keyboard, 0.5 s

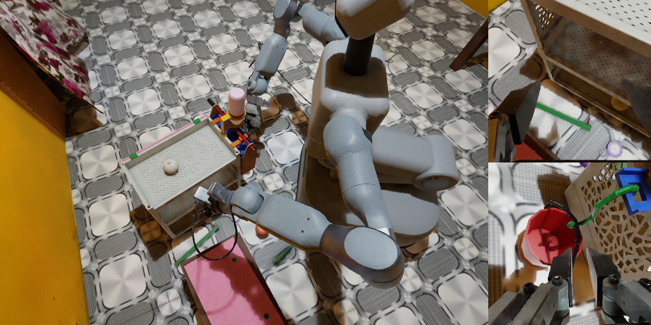R 0 1187 803, -23 71 -67, -81 -52 -27, 15. L -174 954 372, -63 74 26, 37 -1 93, 72. Camera 1366, 0 87 50, 100 0 0

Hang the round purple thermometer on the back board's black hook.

L> d29 f16 s26 k3 q5 l3 x1
